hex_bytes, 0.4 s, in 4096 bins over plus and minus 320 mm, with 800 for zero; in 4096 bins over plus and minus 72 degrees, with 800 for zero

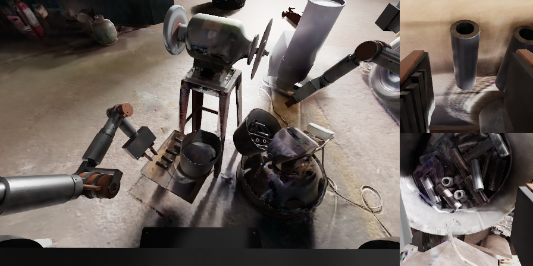R 405 539 561, -35 92 18, 80 19 57, 45. L -250 788 430, 41 88 -23, 49 0 87, 31. Base. Camera 856, 0 81 59, 100 1 0

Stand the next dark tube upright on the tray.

80080080080080080061B7987FF8877FE7F57E7909800800800
